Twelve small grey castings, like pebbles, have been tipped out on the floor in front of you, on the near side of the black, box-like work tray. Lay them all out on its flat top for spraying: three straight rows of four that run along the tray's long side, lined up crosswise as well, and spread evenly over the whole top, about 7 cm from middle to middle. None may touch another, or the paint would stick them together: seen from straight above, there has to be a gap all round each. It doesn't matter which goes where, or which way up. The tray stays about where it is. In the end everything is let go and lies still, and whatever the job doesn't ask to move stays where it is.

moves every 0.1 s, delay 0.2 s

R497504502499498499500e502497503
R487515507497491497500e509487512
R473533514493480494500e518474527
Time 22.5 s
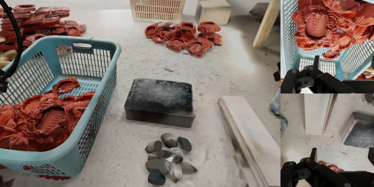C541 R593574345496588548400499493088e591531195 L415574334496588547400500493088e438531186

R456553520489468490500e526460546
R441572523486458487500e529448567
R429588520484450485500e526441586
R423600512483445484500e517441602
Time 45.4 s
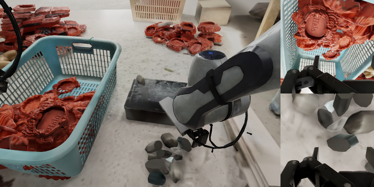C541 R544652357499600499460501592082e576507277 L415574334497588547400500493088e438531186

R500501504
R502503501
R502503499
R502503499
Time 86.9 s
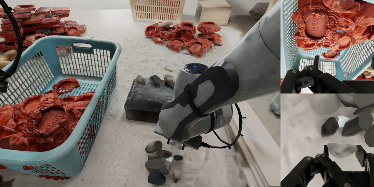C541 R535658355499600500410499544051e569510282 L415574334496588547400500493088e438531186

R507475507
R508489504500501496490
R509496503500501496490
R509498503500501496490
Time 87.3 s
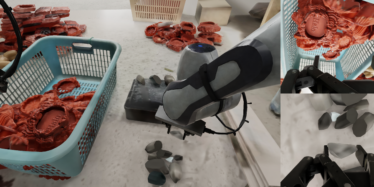C541 R534646357496600500410497544051e576506275 L415574334496588547400500493088e438531186

R509498503500501496490
R507497503500501496490
R505497503
R501497503
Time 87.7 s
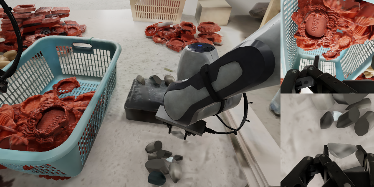C541 R535646357499600500411499545051e576506275 L415574334496588547400500493088e438531186

R500498502
hold
hold
hold
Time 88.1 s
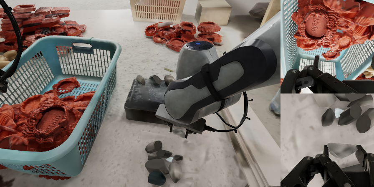C541 R536646358500600500411501545051e576506275 L415574334496588547400500493088e438531186

hold
R503496509502506499490
R506491519504512497490
R510485531505517496490
R511482539506519495490
R509487531504514496490
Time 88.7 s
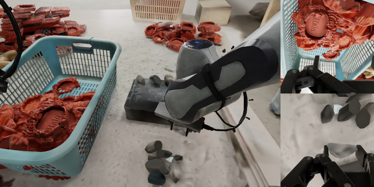C541 R537644360502600502414501551051e577506275 L415574334496588547400500493088e438531186

R510490535503513496490
R511493538503513496490
R512495540503513496490
R513497546503513496490
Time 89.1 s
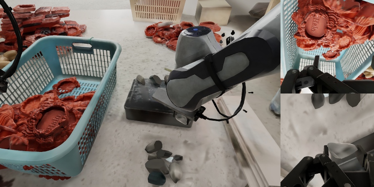C541 R540638369507600506424501565051e577507276 L415574334496588547400500493088e438531186

R514499549503513495490
R515499551503513495490
R515501553502509496490
R514503554501505497490
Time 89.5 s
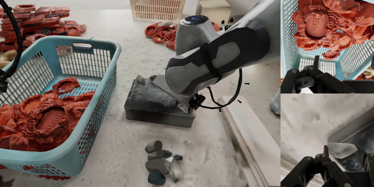C541 R543634381511599509433500575051e574508280 L415574334496588547400500493088e438531186

R514505554
R513507554
R511510554
R509511554498499502490
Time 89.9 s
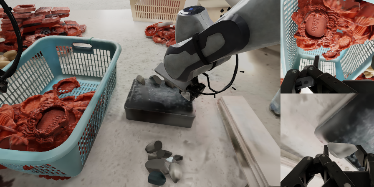C541 R549632395515598511439501579051e570512287 L415574334496588547400500493088e438531186

R508512554498499503490
R507513554497498503490
R505514550497498503490
R504517550497498504490
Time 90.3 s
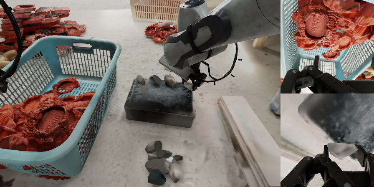C541 R554632409517598512440501580051e567517296 L415574334496588547400500493088e438531186

R502520549498498504490
R499520540498498504490
R497527532498498504490
R494531524498497505490
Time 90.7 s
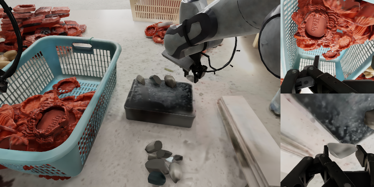C541 R558632422518598511440502580051e564524305 L415574334496588547400500493088e438531186

R493533519498497506490
R492528514498497506490
R492526511498498506490
R491524509499498506490
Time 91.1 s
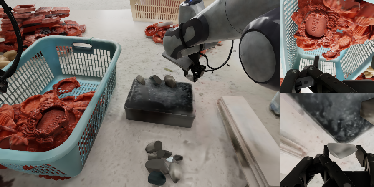C541 R559637428519598511440503580051e563529311 L415574334496588547400500493088e438531186

R490523507499498506490
R490523507499497506490
R490521507499497506490
R490522507500497506490
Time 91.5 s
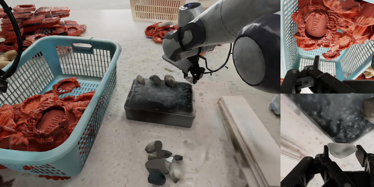C541 R560641429520598510440504580051e562532313 L415574334496588547400500493088e438531186

R491522507500498506490
R491522507500498506490
R491520506500498506490
R491517506500498507490
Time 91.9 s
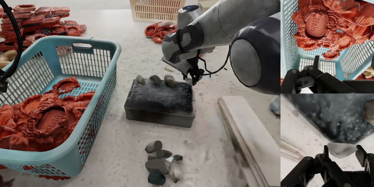C541 R560643430520598509440505580051e562533314 L415574334496588547400500493088e438531186

R491515506500498507490
R491514506500498507490
R491514506500498506490
R490514506500498506490
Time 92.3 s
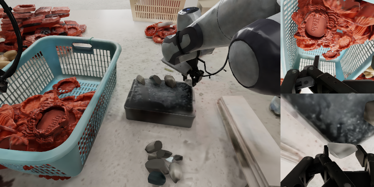C541 R560644430520598509440505580051e562534314 L415574334496588547400500493088e438531186

R492513506500498505490
R495509505500498503490
R498505503
hold
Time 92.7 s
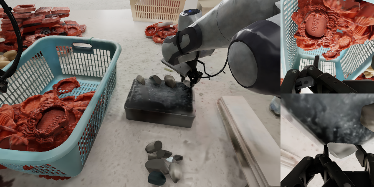C541 R558647431515598509439502579051e562535315 L415574334496588547400500493088e438531186

hold
R499499498
R499499498
R500499498
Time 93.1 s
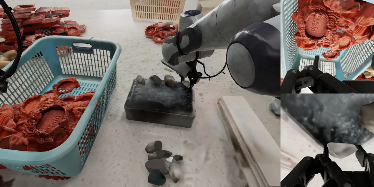C541 R557648432514599510438501578051e562536316 L415574334496588547400500493088e438531186

R500499498
R500499498
R500499498
R500499498
R500499498
R500499498500500500522
R500499498500500500522
R500499498500500500522
R500499498500500500514
R500499498
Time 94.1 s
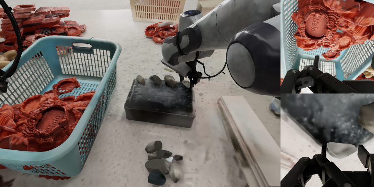C541 R557648432514599510438501578064e562536316 L415574334496588547400500493088e438531186

R501499498
R501499498
R501499498
R501499498
R501499498
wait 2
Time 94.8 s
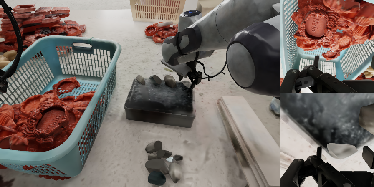C541 R557648431514599509438502578073e562536316 L415574334496588547400500493088e438531186

R499491499
R498483499
R496471498
R496462496
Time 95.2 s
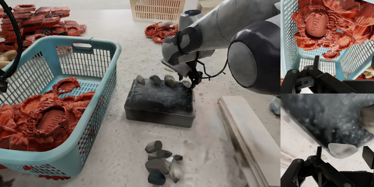C541 R557647431514599510438501578073e562535315 L415574334496588547400500493088e438531186

R496460489498502501500
R495462484497502502500
R494474471496503502500
R493487460496504503500
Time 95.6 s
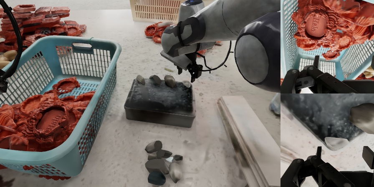C541 R555637431512599511438499578073e563531312 L415574334496588547400500493088e438531186

R493496460496504502500
R492503455497504502500
R492504455498504502500
R492505453498505503500
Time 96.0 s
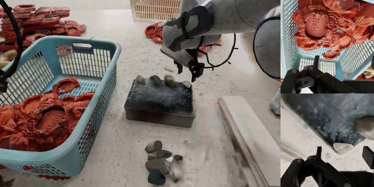C541 R552632421510599507438500579073e565524306 L415574334496588547400500493088e438531186

R495503465499504502500
R495502464500504502500
R494502463500504502500
R492503458500504502500
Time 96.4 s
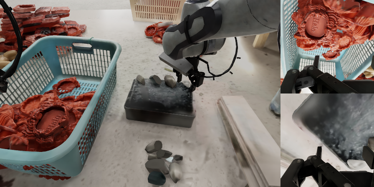C541 R550634408507600504440501580073e566519299 L415574334496588547400500493088e438531186

R494501467500504502500
R494500466500504502493
R495499464500504502493
R493501460500504502493
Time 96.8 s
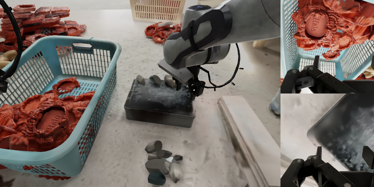C541 R547636397505600502441501581072e569514293 L415574334496588547400500493088e438531186

R495499469500504501500
R494499467500504501500
R493499466500504502500
R492500462501504502500
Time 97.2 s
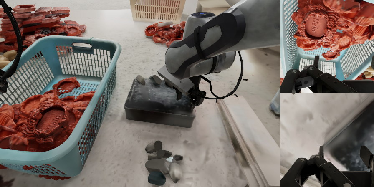C541 R545638385502600500442501582065e572511287 L415574334496588547400500493088e438531186

R494499471501503501500
R493499468501503501494
R492499467502502500494
R491500462502502499495
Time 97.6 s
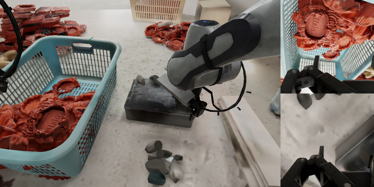C541 R543640374500600498444501583065e575508281 L415574334496588547400500493088e438531186

R493498472503502498500
R494501471503501498500
R494504471503501498500
R495507470503501498500
